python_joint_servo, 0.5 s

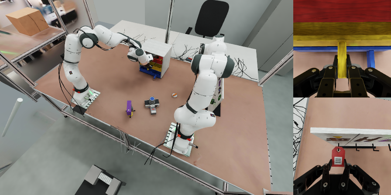R joints 17 22 -21 -99 -5 120 86, 655 -578 224, 1 -20 -98, -100 -8 0, 48. L joints -35 28 -11 -108 52 149 -83, 529 41 143, 50 -3 -87, -6 -100 0, 15. Camera -466 -403 1069, 53 25 -81, 43 -90 0
right.servo_j([0.304, 0.375, -0.364, -1.732, -0.086, 2.102, 1.496])
right.gripper.move(0.048)
left.servo_j([-0.615, 0.490, -0.184, -1.882, 0.901, 2.597, -1.442])
left.gripper.move(0.015)

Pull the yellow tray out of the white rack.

right.servo_j([0.294, 0.377, -0.356, -1.753, -0.074, 2.138, 1.454])
right.gripper.move(0.008)
left.servo_j([-0.653, 0.385, -0.205, -2.036, 0.955, 2.599, -1.569])
left.gripper.move(0.000)
